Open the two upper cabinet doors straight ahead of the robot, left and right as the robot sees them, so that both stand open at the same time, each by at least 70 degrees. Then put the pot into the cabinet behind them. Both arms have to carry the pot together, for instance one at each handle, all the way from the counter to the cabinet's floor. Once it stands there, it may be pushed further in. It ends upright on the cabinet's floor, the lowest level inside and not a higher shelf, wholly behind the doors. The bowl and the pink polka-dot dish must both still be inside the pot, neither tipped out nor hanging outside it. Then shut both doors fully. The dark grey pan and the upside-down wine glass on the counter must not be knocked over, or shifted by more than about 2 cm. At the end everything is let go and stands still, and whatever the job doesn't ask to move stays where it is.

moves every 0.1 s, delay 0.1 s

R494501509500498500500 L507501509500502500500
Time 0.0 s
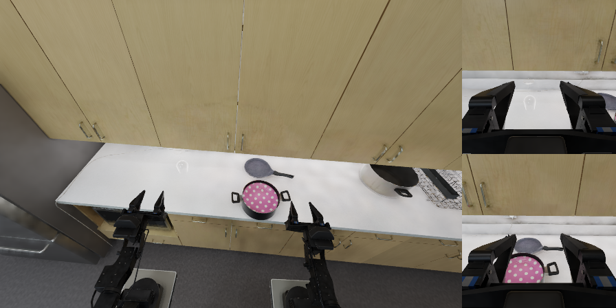C546 R574664340506498600600498494068 L426657346504492600600501496068

R488500518500496500500 L515503519499504500500
R476500534500493500495 L528502534500508500495
R466497546501491501495 L537499545501510499495
R460496555501489501493 L542498554501511500493
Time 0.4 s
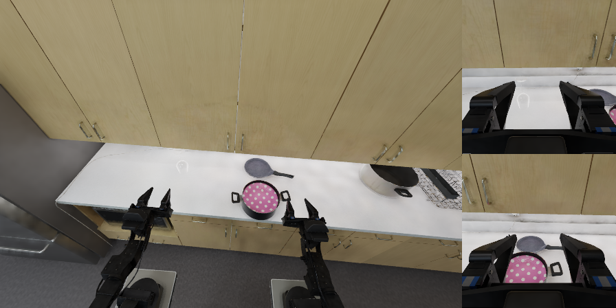C546 R570666347502501600600497498066 L433661354511496599599500489066

R458495558502488501495 L545497557501512500495
R458494559502488501493 L547497558502513500493
R457493559502487501500 L547496559502513500495
R455493559502487501494 L547496559502513501494
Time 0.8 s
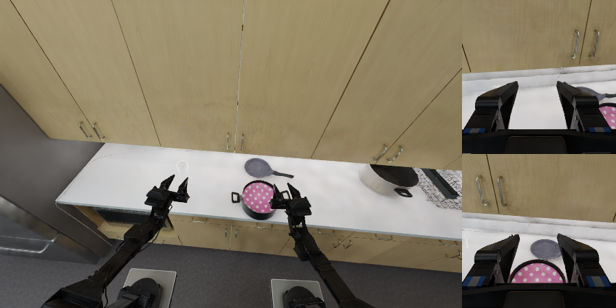C546 R558668368489502599599498511057 L449665373525499597597499475057

R456492559503487500500 L548495559502513501500
R455491558503487500494 L549493558503513500493
R455491557503487501495 L548492557503513500495
R455491557503488501493 L548492557503513501493
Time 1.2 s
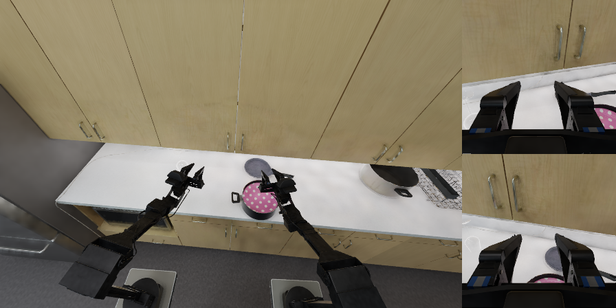C546 R547670387477504597597499523051 L464669391538501592592499462051

R455490557503488501495 L547491557503513501495
R456489554503488500494 L545488555503512501494
R457487551503488500500 L544487552503512501500
R465484540504490500500 L535484541504510501500
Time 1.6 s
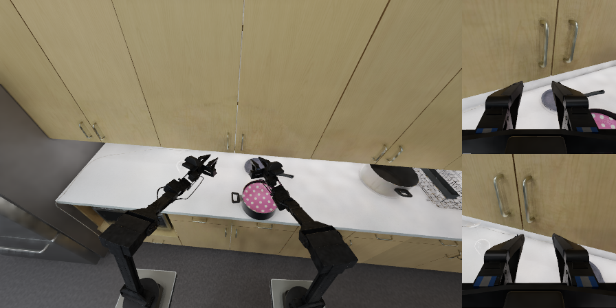C546 R534673408465504593594501535043 L481673411552503585585497448043

R471483530504492500500 L527482531505507501500
R481480515504495500500 L515477516506504500500
R488479504504497500500 L507474505505502500500
R492477499504498501500 L503472499505501499500
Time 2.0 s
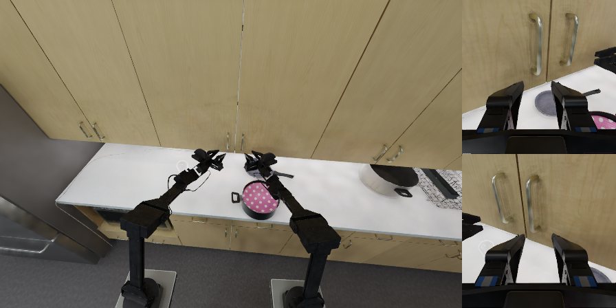C546 R527675421457505590590501543041 L492677424560505580580498440041

R493477498504499502500 L500472499505500499500
R493477498504499502500 L500472499505500498500
R493477498504499501500 L500473499505500498500
R494480497504499501500 L500475498504500498500
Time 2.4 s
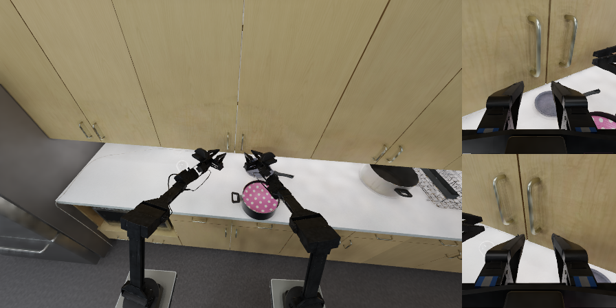C546 R526674422456504590590501544041 L493676424561505579580499439041

R497484497503499501500 L500479498504500499500
R500487498 L500483498503500499500
R501490499 L500490498
R501494499 L500496499
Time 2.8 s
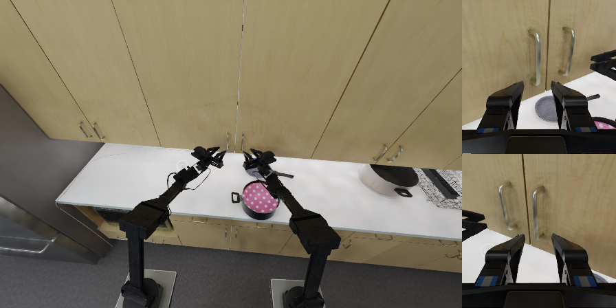C546 R524671421455503589589500545041 L493671424560502580580499440041

R501497500
hold
hold
hold
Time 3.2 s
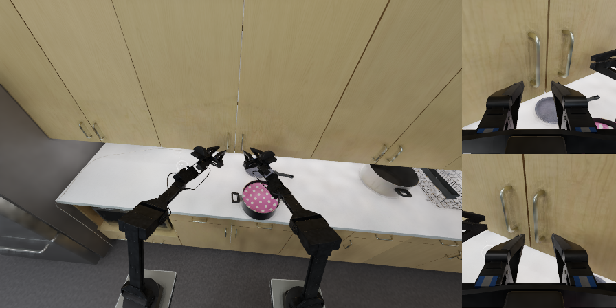C546 R524669421455501589589500545041 L493670424561501580580499440041

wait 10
R498500503 L503498503
R496500507 L505499507
R491503514500501499494 L510499513500500500494
R486509519498500499494 L514504519499500500494
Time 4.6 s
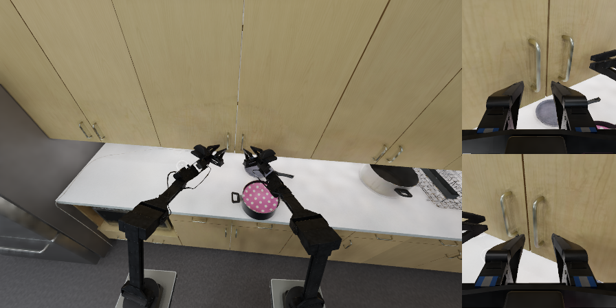C546 R524666423456500590590499544040 L493667425560500580580500440040

R481513520498500499494 L517508522498500501494
R480512521 L517511522
R483512517 L515510518
R486513514 L512511515
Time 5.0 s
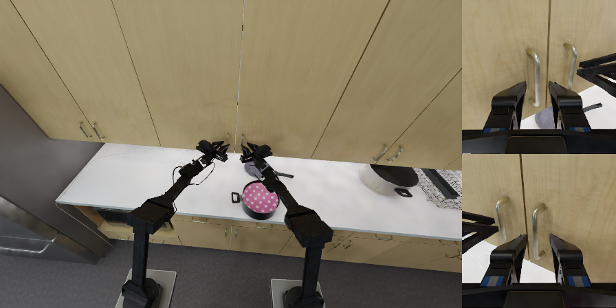C546 R520666429456499590590499544033 L498666431560499580580500440033

R491511508498499499494 L507510509498500501494
R494512504498499499494 L503511506498500501494
R495512501498499499488 L502511504499500501488
R496512501498500500488 L501511503499500501488
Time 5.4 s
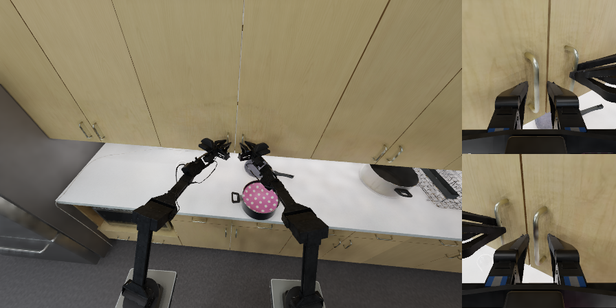C546 R519666432456500590590499544028 L500665433561500580580500439028

R495512501498499500488 L501511503498500500488
R496513501498499499490 L501512502498500501490
R496510501498500499492 L501508502499500501492
R498505501499500500495 L501505501499500500495
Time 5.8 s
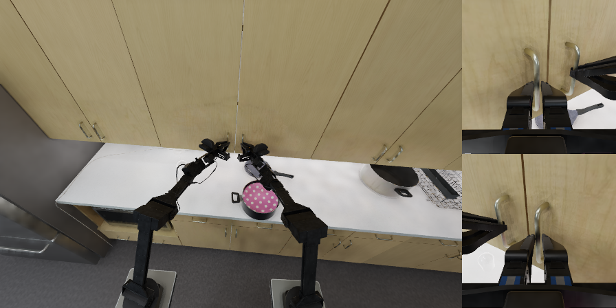C546 R518668432455501589589499545009 L501667434561501580580500439008

R500504501499500500495 L501505500499500500495
R500504501499500500495 L501505500499500500495
R499504501499500500495 L502504500499500500495
R500504493499501500504 L500504493499500500504
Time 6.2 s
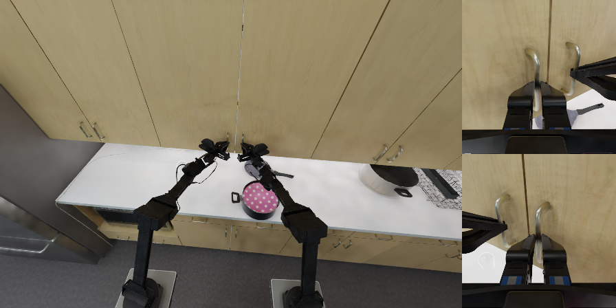C546 R518668432455501589589499545008 L500667434561501580580500439008

R501504485 L499505486
R502504471 L497504474
R504504462 L494503466499499500500
R507504451499501500500 L491504456
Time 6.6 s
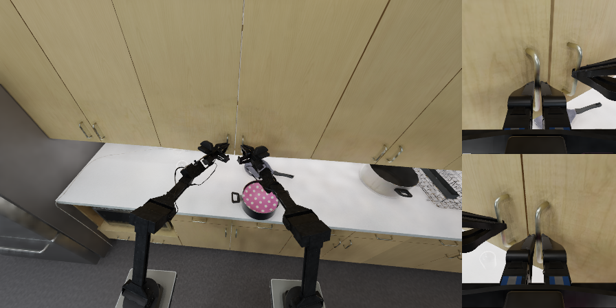C546 R518668428456500590590499544008 L500667430560500580580500440008

R510504444 L487505450499498500500
R515504437499502500500 L483504444
R519504434 L479506442498498500500
R524504434498502500500 L475505441
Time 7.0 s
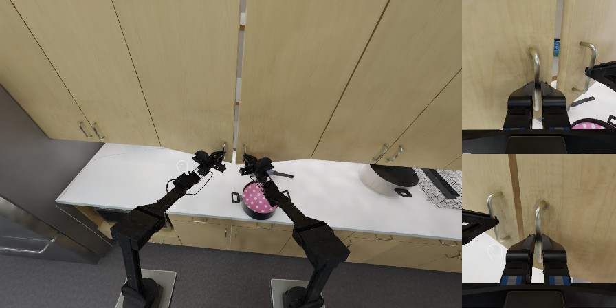C546 R520668410457500590590499543008 L495667415559500581581500441008

R527504435 L472506442499498501500
R531505437499502500500 L469505444
R534504438 L466505445499498500500
R539504441500502500500 L463504447
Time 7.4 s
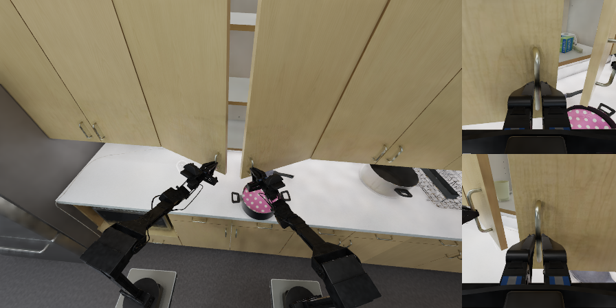C546 R529668385459501591591499541008 L484667393557500582582500443008

R542504444 L460505449
R544505447499502500500 L458504453500499500500
R546505450500503500500 L457505456
R547505455500504500500 L455505460499497500500
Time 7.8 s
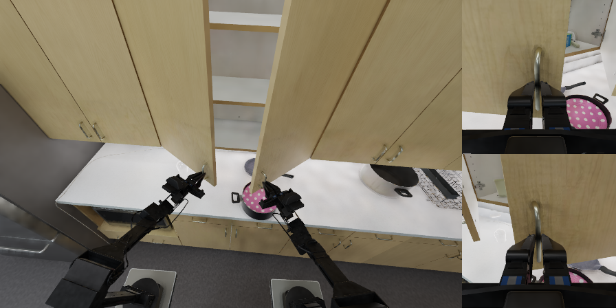C546 R540668368460501592592499540008 L472667379557500582582500443008

R547505459500504500500 L454505463499497500500
R548506464499504500500 L454506467499496501500
R549506467499504499500 L453506470499496500500
R550506471499504500500 L453507474499495500500
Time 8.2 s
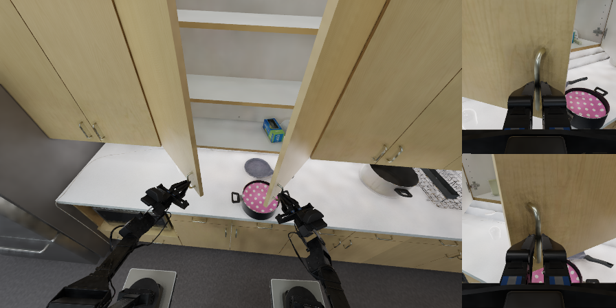C546 R556667352465500594594499535008 L457667366555500584584500445008

R551505473499504500500 L452507476499495500500
R553506476499505500500 L451506479499495500500
R554505478499506501500 L449507481499495500500
R555506481499505502500 L447507483499495500500
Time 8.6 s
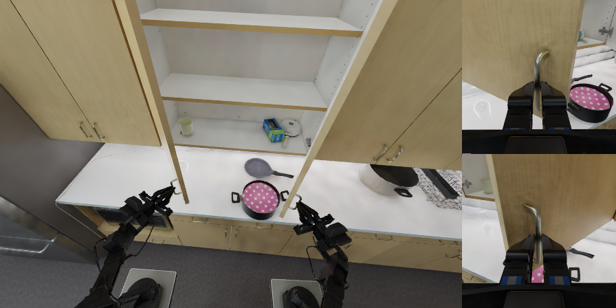C546 R575667341470500595595498530008 L440666357551500586586500449008

R556505484498504502500 L445507485498494499500
R557505487498504502500 L444507488498493498500
R560505489499506502500 L445507491498494498500
R562505492500506502500 L444507493498495498500
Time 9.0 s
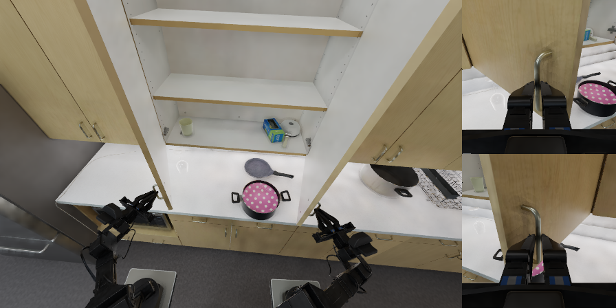C546 R589667335472500596596498528008 L425666352548500588588501452008

R565505494500505502500 L442507494498494498500
R563505497500502502500 L442507497498493498500
R559505499500500501500 L443506499499493498500
R549505502500498501500 L450506501499495498500
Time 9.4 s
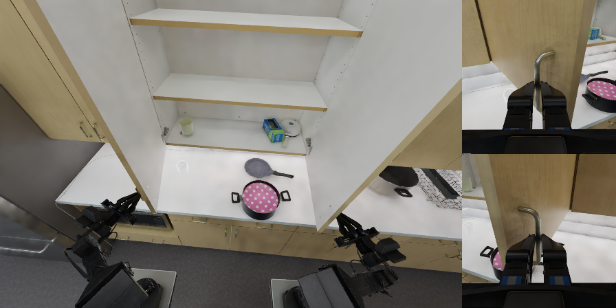C546 R609667331475500597597498525008 L409666350545500589589501455008

R541505503500497501500 L456507503499496498500
R532505503 L466507504499498498500
R525505503500498502500 L474507504
R515505503 L484507503
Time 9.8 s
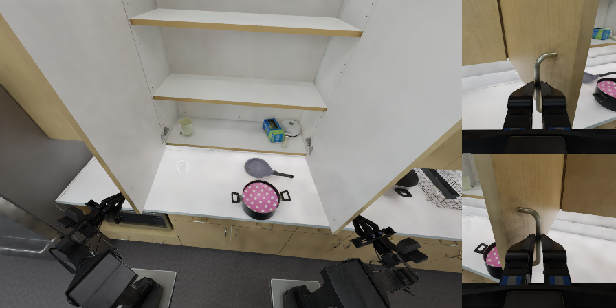C546 R624667331472501596596498528008 L393666350542500591591500458008

R508505502 L491507503
R504505502 L496507503
R503505501 L496507502
R503505501 L497507503
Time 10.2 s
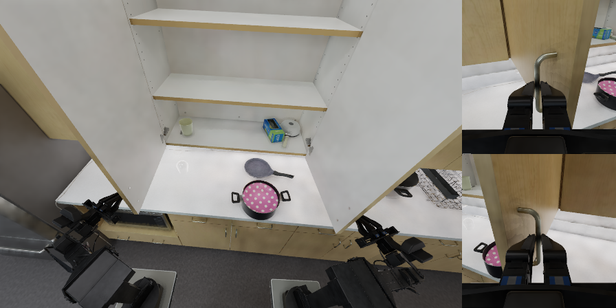C546 R626667331471500596596498529008 L391666350542500591591500458008

R503505501 L497507503
R503505501 L497507503
R503505501 L497507503
R502505501 L497507503
R502505501 L496507502
R502505501499501501519 L497507503499499498519
R502505501499501501519 L497507503499499498519
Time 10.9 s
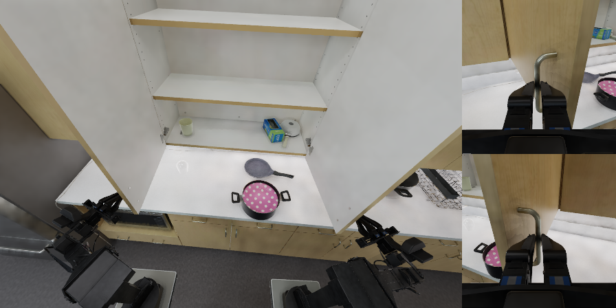C546 R627667331471500596596498529010 L391667350542500591591500458010

R501505501500500501513 L497507502499499498513
R500503500 L497504501
L498502500
hold
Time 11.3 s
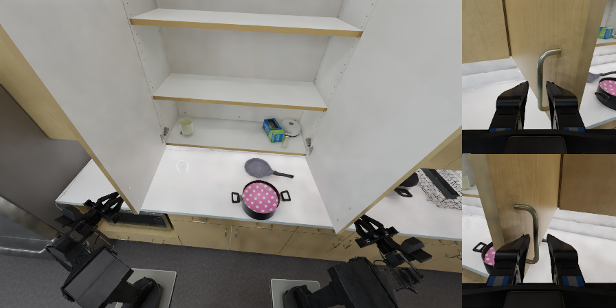C546 R627668332471501596596499529026 L390668351541501591591499459026

hold
R504502488498500502500 L495503488498500499500
R508504476497500503500 L491505476496500497500
R512515468491502509500 L486515468490498491500
R516523466485504515500 L486525467485497485500
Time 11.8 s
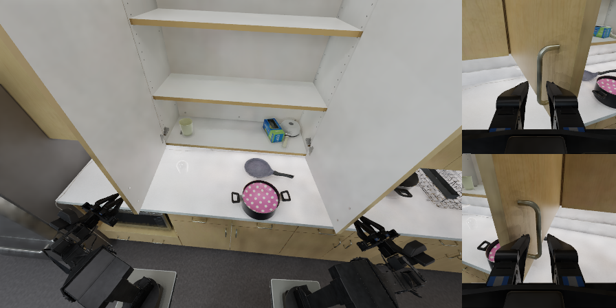C546 R627669329470501595595501530026 L389669348542502591591498458026

R511532478482509522500 L491536478482494478500
R506537489482512525500 L497541489481490473500
R503543496483515528500 L500545496481488471500
R502545497484517529500 L500546497482486471500
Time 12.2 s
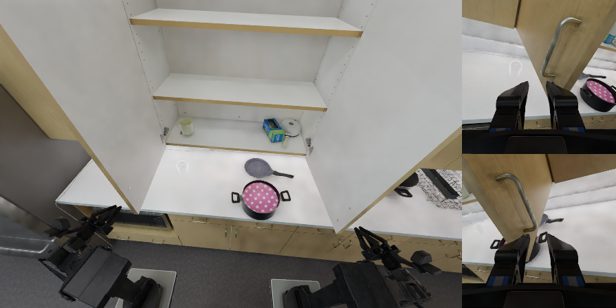C546 R631680321478513597593534517026 L385680341535513593589465471026

R502547497486518530500 L501548498484486471500
R502548497487519530500 L502550499485485470500
R494553503489518530500 L508556503486486469500
R486558508490515531500 L515560507487488470500
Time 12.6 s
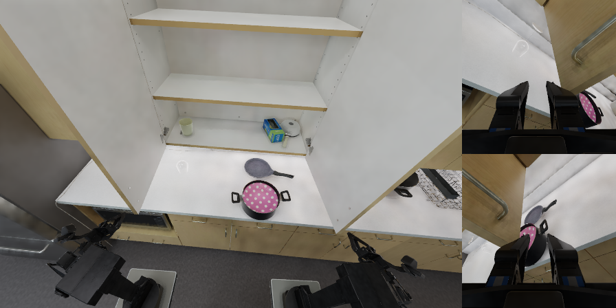C546 R631697321492522597574566491026 L384697341524522595573432497026

R467554521492511526505 L530555516490490474505
R451547532493507522505 L541548523492492478505
R441541540495505518507 L552541528493495483507
R439537542496504515505 L555537529494495485505
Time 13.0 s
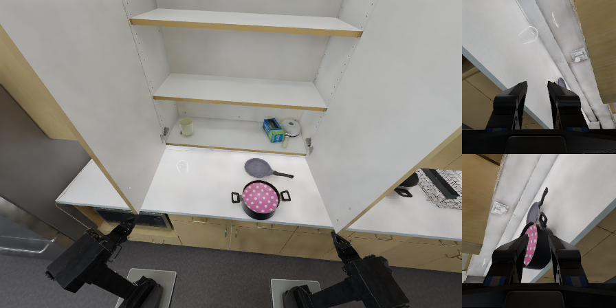C546 R621714329498528596548585477031 L393715347520527594550415514031

R440534543496504513508 L560534529495495487508
R441533543496504512506 L563533529495496488506
R451532542496504510508 L567530529496497490508
R460532540497504508505 L568529527497497492505
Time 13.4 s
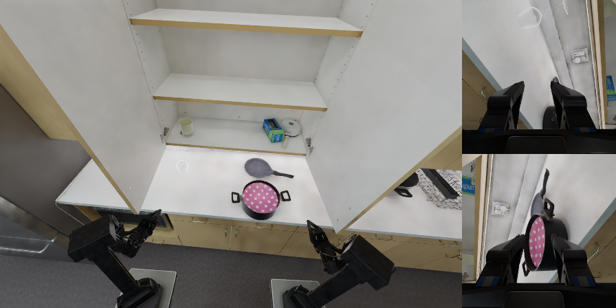C546 R601726347497530595533590473041 L414727359519530594535409522041

R478529535499504505507 L570526523499498495507
R493525534502504503505 L571523521501498497505
R503522531504505501508 L572518519504499498508
R503519529506504500506 L574516517506500498506
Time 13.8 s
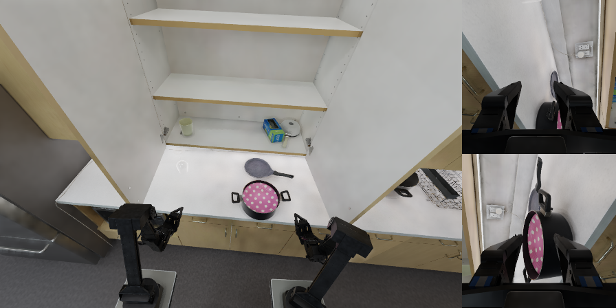C546 R594737359500531595524592470049 L440737367519531593529408525050

R500517527507504500507 L574513515508500497507
R500514526508504500500 L574511515508500497500
R500511527508503500500 L575509514508500497500
R500509528508503500500 L575508515507500497500
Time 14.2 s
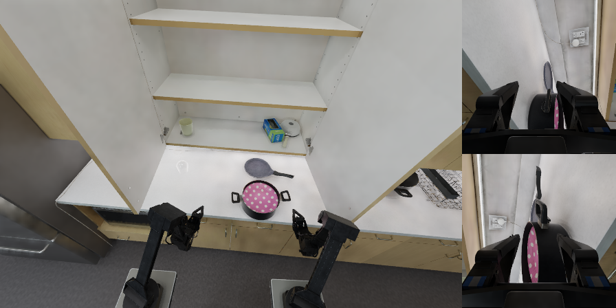C546 R596743368505525597521594474057 L463742371519524595527405518057

R500508526508503500500 L572507515506501498500
R498506526507503500500 L568505515506501498500
R498503523506503500500 L561502513505501498500
R498502521506502501500 L555499512505501497500
